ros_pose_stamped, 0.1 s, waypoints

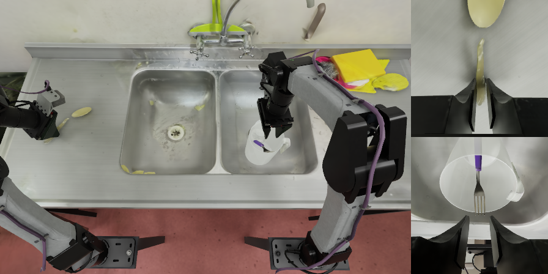R 343 -211 210, -6 -2 -100, 9 -100 2, 31. L 361 503 171, 32 -27 -91, -63 -77 0, 14. Camera 55 -5 870, 38 0 -92, 1 -100 0
right_pose: {position: {x: 0.3425, y: -0.2111, z: 0.2098}, orientation: {x: 0.999, y: 0.044, z: -0.029, w: 0.009}}
right_gripper: {position: 0.0306}
left_pose: {position: {x: 0.3606, y: 0.5033, z: 0.1712}, orientation: {x: 0.920, y: -0.328, z: 0.203, w: 0.074}}
left_gripper: {position: 0.0142}

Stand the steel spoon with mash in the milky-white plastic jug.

right_pose: {position: {x: 0.3476, y: -0.1853, z: 0.2366}, orientation: {x: 0.988, y: 0.117, z: 0.075, w: -0.063}}
right_gripper: {position: 0.0407}
left_pose: {position: {x: 0.3657, y: 0.4957, z: 0.2114}, orientation: {x: 0.921, y: -0.325, z: 0.201, w: 0.076}}
left_gripper: {position: 0.0000}
